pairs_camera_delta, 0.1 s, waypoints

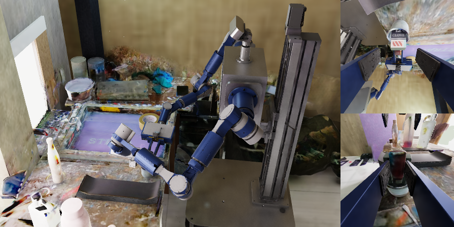R -89 192 1752, -24 75 -62, -97 -14 20, 25. L -123 189 1630, 26 23 94, -95 -13 29, 68. Camera 1367, 0 -83 -56

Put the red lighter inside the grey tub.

R: position x=+1 y=+8 z=+6 rotation rx=+0.0 ry=+0.2 rz=-0.2 grip=-17 | L: position x=+2 y=+2 z=+1 rotation rx=-0.3 ry=+0.2 rz=-0.1
